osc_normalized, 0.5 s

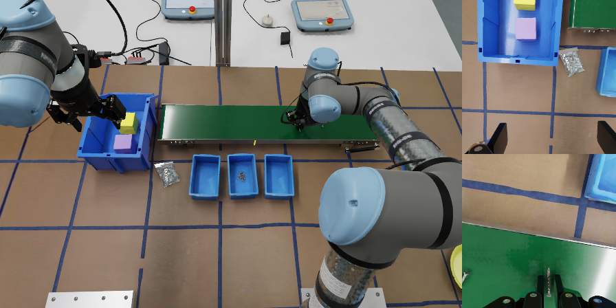R 653 -293 17, -1 0 -100, -17 98 0, 13. L 461 277 306, 1 -1 -100, 6 -100 1, 88. Camera 77 -17 915, 46 -3 -89, -1 -100 2

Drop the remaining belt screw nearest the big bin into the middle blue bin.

[-0.001, 0.000, -0.017, 0.000, 0.000, 0.000, 0.69, 0.000, 0.000, 0.000, 0.000, 0.000, 0.000, -1.00]
